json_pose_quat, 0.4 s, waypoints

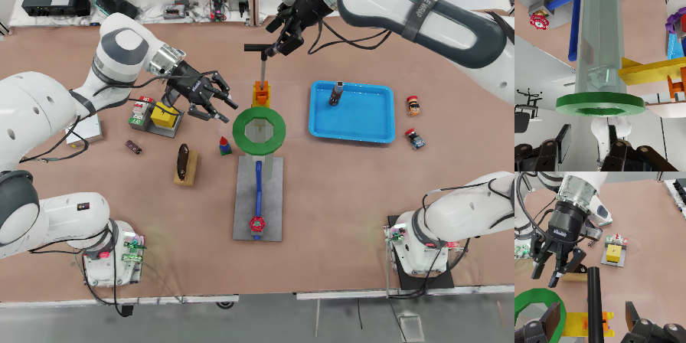R 383 -26 520, 3 64 -76, 100 -5 0, 70. L 268 85 391, -44 -77 -47, 87 -49 0, 41. Camera -194 11 1120, 37 1 -93, -3 -100 -2
{"right": {"position": [0.383, -0.026, 0.520], "rotation": [0.238, -0.681, -0.647, -0.248], "gripper": 0.070}, "left": {"position": [0.268, 0.085, 0.391], "rotation": [0.259, 0.740, 0.433, -0.446], "gripper": 0.041}}

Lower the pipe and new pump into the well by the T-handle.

{"right": {"position": [0.384, -0.013, 0.498], "rotation": [0.238, -0.680, -0.648, -0.248]}, "left": {"position": [0.268, 0.084, 0.391], "rotation": [0.259, 0.740, 0.432, -0.446], "gripper": 0.040}}
